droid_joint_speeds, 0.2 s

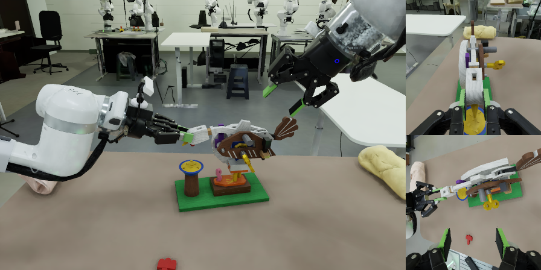R joints 34 -23 -11 -128 24 131 17, 479 -142 326, 30 53 -79, 2 -84 -55, 70. L joints -114 -51 83 -133 -39 168 100, 544 69 208, 22 -92 -32, -97 -23 -1, 26. Camera -112 2 541, 89 4 -45, 4 -100 0

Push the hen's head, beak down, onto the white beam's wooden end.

[0.00, 0.00, 0.00, 0.00, 0.00, 0.00, 0.00, 0.20, -0.12, 0.00, 0.02, 0.04, -0.02, 0.10, -0.02, 1.00]
